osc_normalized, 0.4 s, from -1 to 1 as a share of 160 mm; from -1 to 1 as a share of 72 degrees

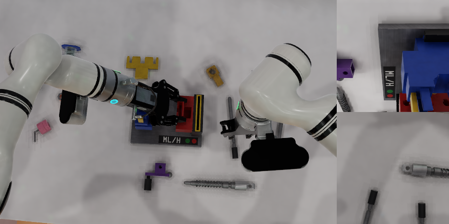R 335 -126 79, -1 -1 -100, -10 100 -1, 28. L 379 -3 81, -2 -71 -70, 100 -2 -1, 33. Camera 158 9 917, 25 1 -97, 4 -100 0

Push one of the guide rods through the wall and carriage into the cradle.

[-0.159, -0.017, -0.294, 0.005, 0.000, 0.001, 0.25, 0.000, 0.000, 0.000, 0.000, 0.000, 0.000, 0.35]
